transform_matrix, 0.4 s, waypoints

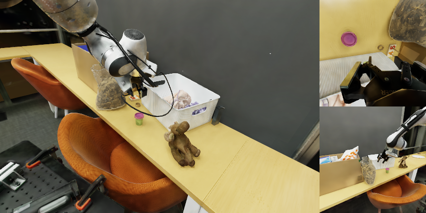R 767 48 144, 39 27 -88, 30 87 39, 72. Camera 169 -428 537, 74 42 -53, 53 -85 7
matrix: -0.874 0.296 0.385 0.767 0.413 0.871 0.267 0.048 -0.256 0.392 -0.884 0.144; gripper: 0.072

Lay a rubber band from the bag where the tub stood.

matrix: -0.875 0.297 0.383 0.767 0.412 0.871 0.266 0.048 -0.255 0.391 -0.885 0.142; gripper: 0.071
